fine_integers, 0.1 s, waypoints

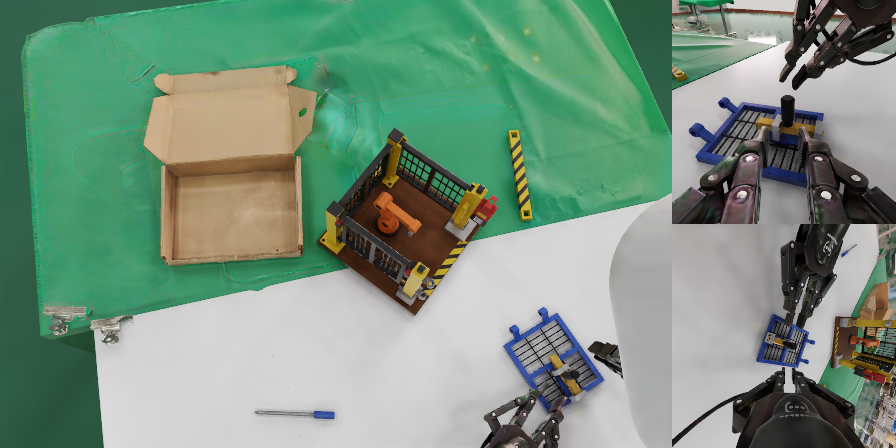R 192 -249 64, 52 26 -82, 61 56 56, 14. L 137 -154 49, 57 -77 -29, -81 -59 -2, 26. Camera 148 184 988, 33 -5 -94, -15 -99 0
19157,-24947,6426,11452,24222,6689,1407,13662,-15402,4873,19355,-9920,14425,2553

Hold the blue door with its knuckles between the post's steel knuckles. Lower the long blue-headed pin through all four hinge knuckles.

19700,-24016,6226,13437,25370,5762,1488,14398,-10457,4873,19994,-10987,14079,3388
